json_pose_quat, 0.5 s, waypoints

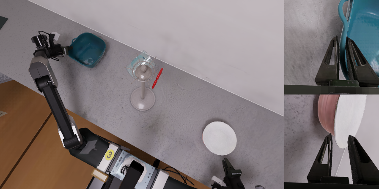R 254 -384 112, 72 43 -54, 47 26 84, 21. L 454 687 74, 79 -12 -61, 10 -94 32, 8. Camera 128 7 990, 27 14 -95, 46 -89 0
{"right": {"position": [0.254, -0.384, 0.112], "rotation": [0.233, 0.441, 0.757, 0.421], "gripper": 0.021}, "left": {"position": [0.454, 0.687, 0.074], "rotation": [0.123, 0.889, 0.116, 0.426], "gripper": 0.008}}

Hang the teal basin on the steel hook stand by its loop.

{"right": {"rotation": [0.235, 0.442, 0.757, 0.421], "gripper": 0.022}, "left": {"position": [0.458, 0.687, 0.130], "rotation": [0.115, 0.885, 0.105, 0.440], "gripper": 0.000}}
